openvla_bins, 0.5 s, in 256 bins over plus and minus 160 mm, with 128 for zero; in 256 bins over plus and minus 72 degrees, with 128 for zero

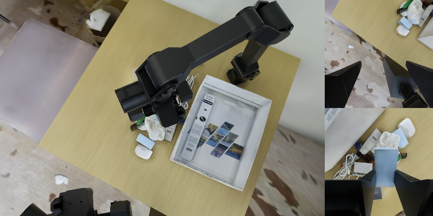R -14 -1 652, -6 31 95, -92 35 -17, 26. L -158 242 509, -4 -1 100, 99 -16 4, 86. Camera 774, 0 -23 -97

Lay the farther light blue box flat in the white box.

202 177 80 116 114 90 70 128 128 128 128 128 128 255
